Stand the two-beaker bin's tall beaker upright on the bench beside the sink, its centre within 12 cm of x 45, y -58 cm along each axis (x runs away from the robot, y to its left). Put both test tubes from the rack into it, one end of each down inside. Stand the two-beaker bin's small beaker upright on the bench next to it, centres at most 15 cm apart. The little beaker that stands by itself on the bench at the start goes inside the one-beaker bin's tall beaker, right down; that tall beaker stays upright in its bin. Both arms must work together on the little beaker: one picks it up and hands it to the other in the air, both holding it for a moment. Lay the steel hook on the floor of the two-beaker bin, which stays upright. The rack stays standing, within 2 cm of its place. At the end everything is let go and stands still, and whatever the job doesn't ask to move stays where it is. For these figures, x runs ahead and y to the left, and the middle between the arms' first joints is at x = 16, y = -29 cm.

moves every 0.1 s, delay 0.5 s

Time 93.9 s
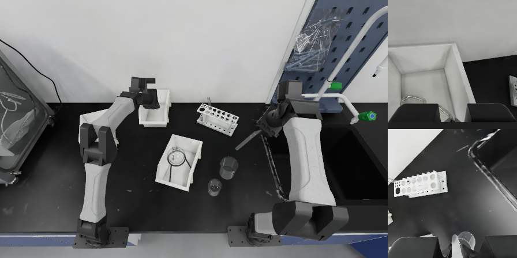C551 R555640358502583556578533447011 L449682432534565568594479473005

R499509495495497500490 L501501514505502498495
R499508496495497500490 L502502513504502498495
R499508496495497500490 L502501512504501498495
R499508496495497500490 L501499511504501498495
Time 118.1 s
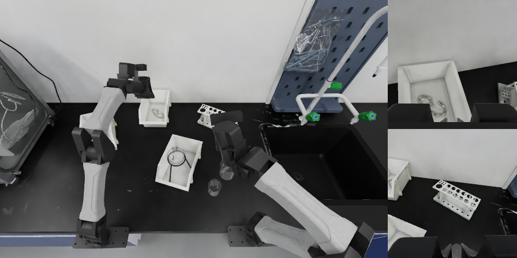C551 R524641354501541591599486505012 L443660432537560571593477470014

R509496491501503501490
R508496492501503501490
R508496492501503501490
R508496492501503501490
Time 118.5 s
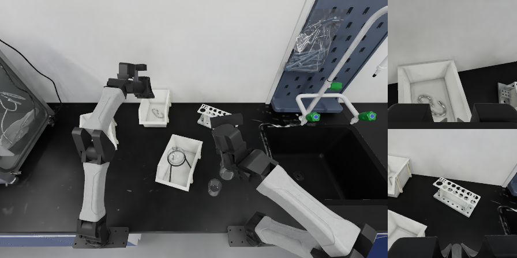C551 R524642352501542591599485506012 L443660432537560571593477470014

R508496492501503501490
R508496492501503501490
R507496493
R505498495
R503500498
R501501499
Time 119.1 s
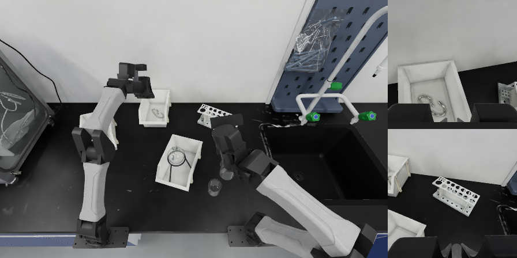C551 R524642352502542591599486505012 L443660432537560571593477470014

hold
hold
R501510498
R502519497
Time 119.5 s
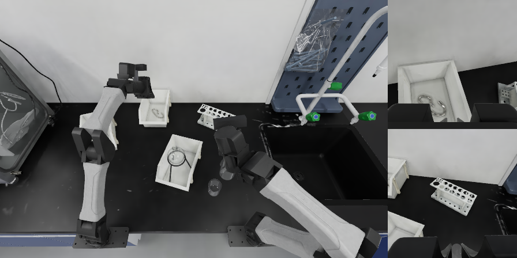C551 R526641350503541591599486503012 L443660432537560571593477470014

R503526498
R500523500503500502490
R498518503505500503490
R498515505506500504490
R497514505506499505490
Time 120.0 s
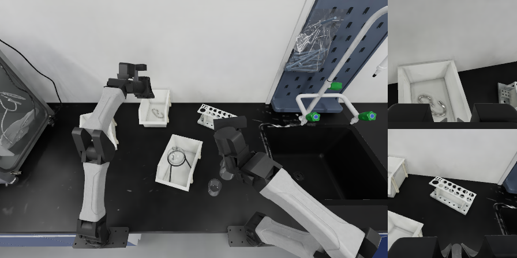C551 R527645349504543590599484503012 L443660432537560571593477470014

R497514505506499505490
R496506506505499504490
R495504506505499504490
R495503506505499504490
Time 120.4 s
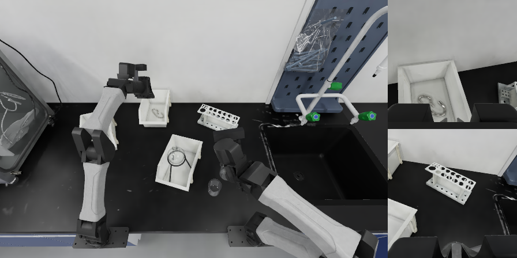C551 R529656347506545589598482503012 L443660432537560571593477470014

R496506505504499504490
R497504505504499503490
R496500506504499503490
R495499506505499504490
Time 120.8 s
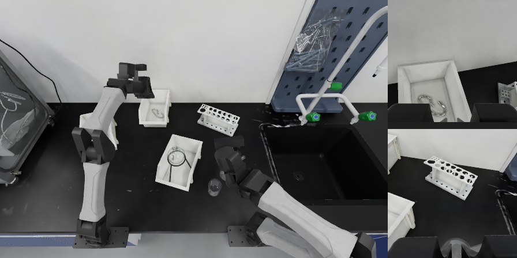C551 R530662346505544590599483503012 L443660432537560571593477470014

R496499506504499504490
R497501505504499503490
R496500505504498503490
R497499505503499503490
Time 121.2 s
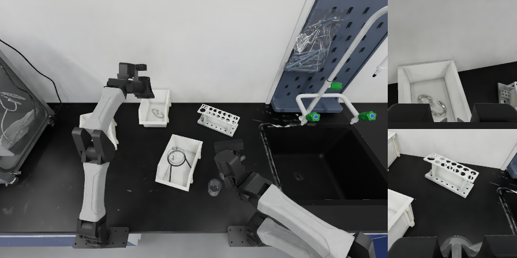C551 R530667346505544590599483503012 L443660432537560571593477470014

R497499504
R497499504
R497499504
R497499504
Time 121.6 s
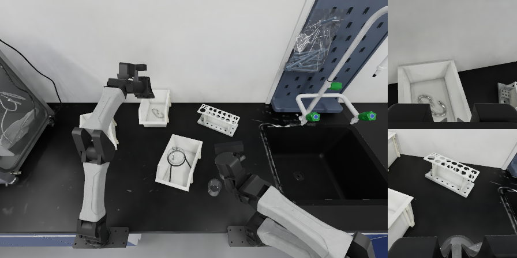C551 R530668346505542591599485502012 L443660432537560571593477470014

R497499504
R497499504
R497499504
R497499503
R497500502
R497500501
R498500501
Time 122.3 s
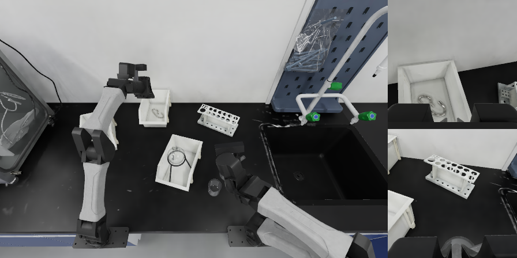C551 R530668346505541591599485502012 L443660432537560571593477470014

R498500501
R498500501
R498500501
R498500501
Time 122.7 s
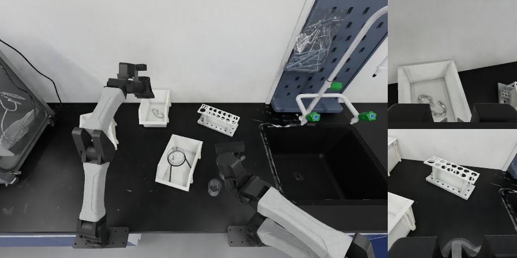C551 R530668347504540591599486502012 L443660431537560571593477470014

hold
hold
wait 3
R500500500500500499524
R500500500500500500524
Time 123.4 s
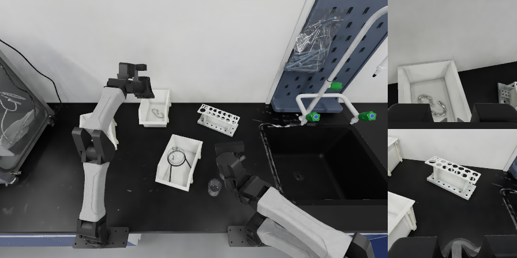C551 R529668347503540591599487503012 L443660431537560571593477470014

R500500500500500500522
hold
hold
hold
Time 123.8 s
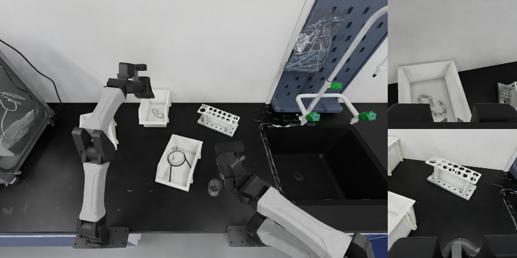C551 R529668347503540591599486503013 L443660431537560571593477470014

hold
R500491494
R500483488
R500475482
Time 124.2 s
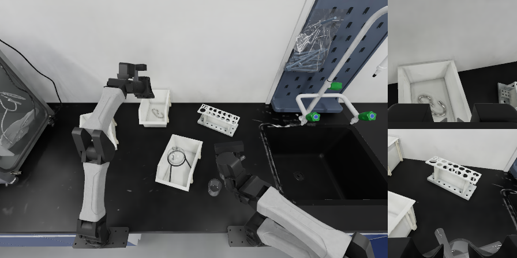C551 R529668347503540591599486503036 L443660431537560571593477470014

R501466478
R504464476501503501500
R509468473500505500500
R512475472499506499500
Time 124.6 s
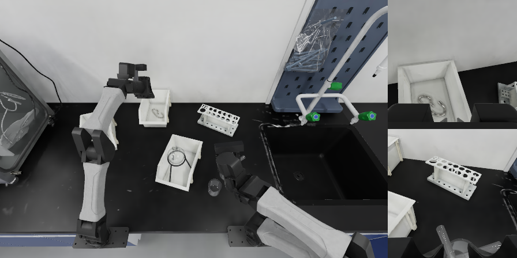C551 R529668346503541591599485504036 L443660431537560571593477470014

R513478472499506499500
R515485480499507499500
R516490488500507499500
R516494495500507498500
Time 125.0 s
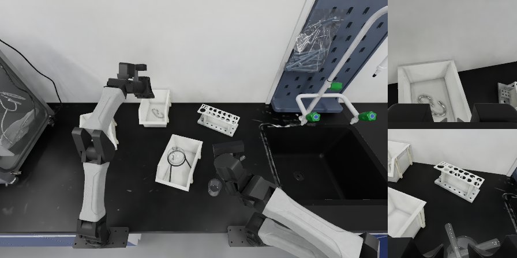C551 R525658340498540592599487508036 L443660431537560571593477470014

R513493497501505499500
R510492498501504500500
R507491498501503501500
R507491498502503501500
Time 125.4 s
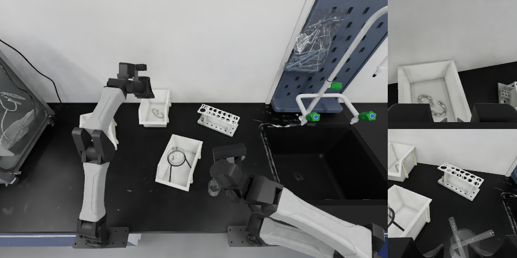C551 R525654334499541591599487508036 L443660431537560571593477470014

R507490498502503501500
R507490498502503501500
R507490498502503501500
R507490498502503501500
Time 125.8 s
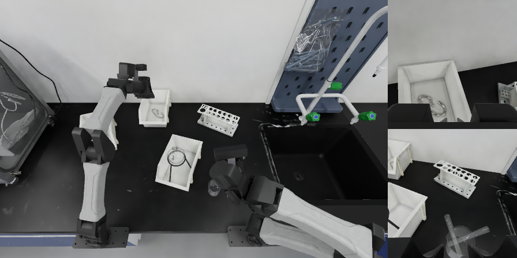C551 R527655334501542591599485506036 L443660431537560571593477470014

R507490499502503501500
R507490499502503501500
R507490499502503501500
R506490498502503501500
R506490498502503501500
R506490498502503501500
R507490499502503501500
R507490499502503501500
R506490499502503501500
R506490498502503501500
R506490498502503501500
R506490499502503501500
R506490499501503501500
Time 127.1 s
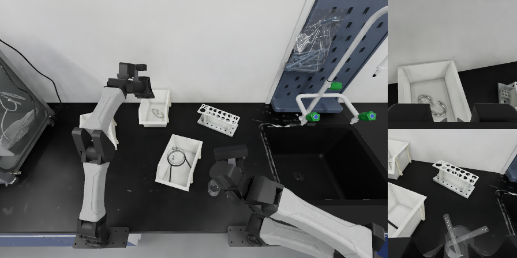C551 R527655334501542591599485506036 L443660431537560571593477470014

R506490499501503501500
R505490499502503501500
R505491498
R505491498
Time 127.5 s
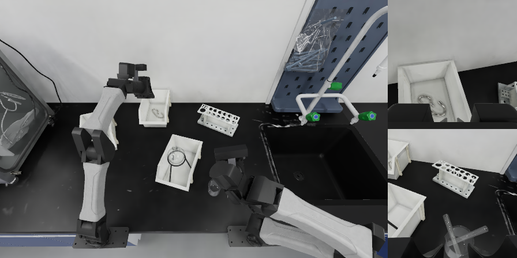C551 R527655334502542591599485505036 L443660431537560571593477470014

R506491499501503501500
R506491499501502501500
R505491499
R504491498
